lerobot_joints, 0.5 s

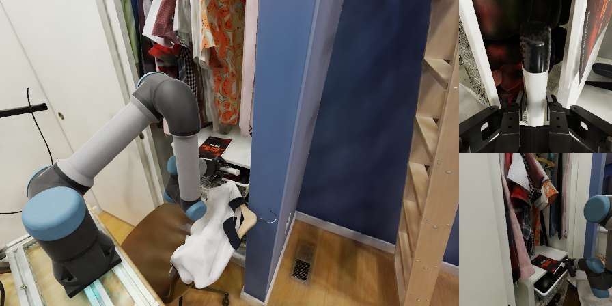R joints -187 -29 122 -242 -92 -102, 625 46 -32, 85 -14 -51, 52 15 84, 25. Camera 24 -549 636, 60 57 -56, 68 -73 -1
{"j1.pos": -187.5, "j2.pos": -29.2, "j3.pos": 122.2, "j4.pos": -242.5, "j5.pos": -91.7, "j6.pos": -102.2, "grip.pos": 30}

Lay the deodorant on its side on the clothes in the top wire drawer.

{"j1.pos": -187.1, "j2.pos": -29.0, "j3.pos": 122.0, "j4.pos": -242.7, "j5.pos": -92.4, "j6.pos": -102.7, "grip.pos": 47}
